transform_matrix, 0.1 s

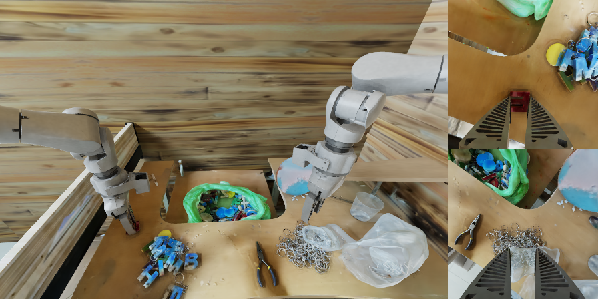R 249 -235 185, 0 0 -100, 62 -79 0, 48. L 269 350 83, 0 0 -100, -91 -41 0, 34. Base. Camera -114 22 645, 84 1 -54, 1 -100 0
right matrix: 0.786 0.618 0.000 0.249 0.618 -0.786 -0.004 -0.235 -0.002 0.003 -1.000 0.185; gripper: 0.048
left matrix: 0.414 -0.910 -0.002 0.269 -0.910 -0.414 0.000 0.350 0.000 0.002 -1.000 0.083; gripper: 0.034
base: 0.000 0.000 0.000

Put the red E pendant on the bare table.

right gripper: 0.049
left matrix: 0.413 -0.911 0.005 0.270 -0.911 -0.413 0.001 0.351 0.001 -0.005 -1.000 0.081; gripper: 0.045
